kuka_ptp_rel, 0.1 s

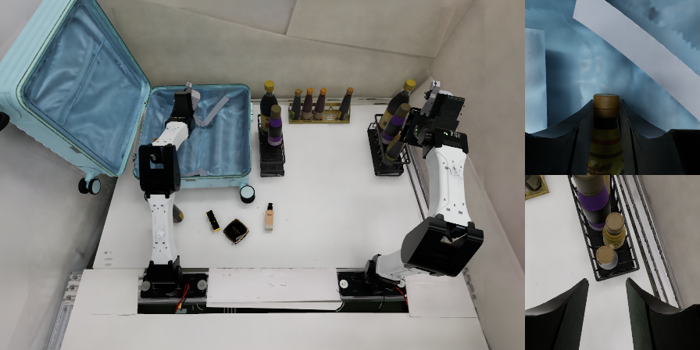R joints -18 84 83 -38 0 0, 390 -429 251, 74 -23 -63, -30 -95 -1, 41. L joints -1 142 114 -7 -23 27, 637 382 53, 75 39 -53, 2 -82 -57, 26. Camera -151 26 953, 50 0 -87, -1 -100 -1

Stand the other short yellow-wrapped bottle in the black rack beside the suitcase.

L: PTP_REL {A1 -0.17, A2 -0.14, A3 0.56, A4 -0.66, A5 -0.55, A6 -0.68}
L: GRIP(22.0)
